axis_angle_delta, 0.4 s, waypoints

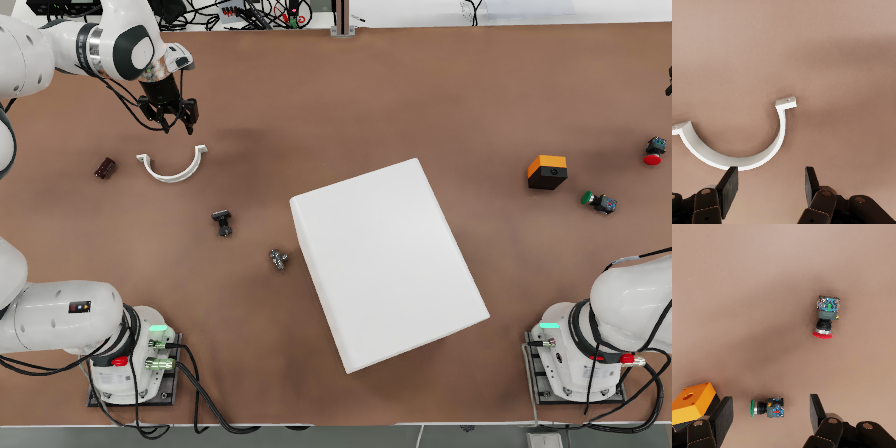R 519 -792 239, -23 11 -97, -37 -93 -2, 68. L 508 446 146, -23 2 -97, -9 -100 0, 60. Camera -90 22 1040, 35 1 -94, -1 -100 -2

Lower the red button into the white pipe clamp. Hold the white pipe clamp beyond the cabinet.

right position: 1.3 -4.9 -5.6; rotation: 0.40 0.53 -0.75 4.5; gripper: 6.8
left position: -0.3 -0.9 -5.8; rotation: 0.11 0.44 -0.89 3.9; gripper: 6.0
